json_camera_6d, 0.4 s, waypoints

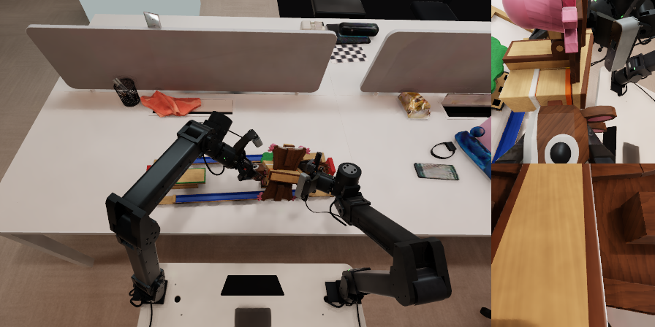R 145 18 850, -85 -35 40, 18 -90 -40, 31. L 32 27 785, 78 44 45, 25 44 -86, 43. Camera 915, 2 -53 -85
{"right": {"position": [0.145, 0.018, 0.850], "rotation": [-0.503, 0.269, -0.821, 0.181, -0.897, -0.404], "gripper": 0.031}, "left": {"position": [0.032, 0.027, 0.785], "rotation": [0.578, -0.782, -0.232, 0.253, 0.442, -0.861], "gripper": 0.043}}

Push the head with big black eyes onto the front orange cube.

{"right": {"position": [0.143, 0.018, 0.847], "rotation": [-0.501, 0.276, -0.820, 0.179, -0.894, -0.410], "gripper": 0.000}, "left": {"position": [0.036, 0.025, 0.788], "rotation": [0.578, -0.781, -0.238, 0.248, 0.445, -0.860], "gripper": 0.000}}
